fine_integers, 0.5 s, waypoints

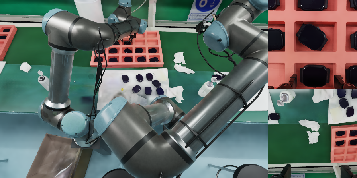R 372 -323 427, 49 -1 -87, 4 100 1, 88. L 697 74 41, 0 0 -100, -5 100 0, 68. Camera -185 -14 930, 47 2 -88, 4 -100 0
37188,-32350,42743,489,26247,-24,8759,69669,7388,4055,820,-31377,24,6786

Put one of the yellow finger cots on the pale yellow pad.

37188,-32350,42746,488,26247,-25,8760,69764,7400,9236,825,-31355,6,3292
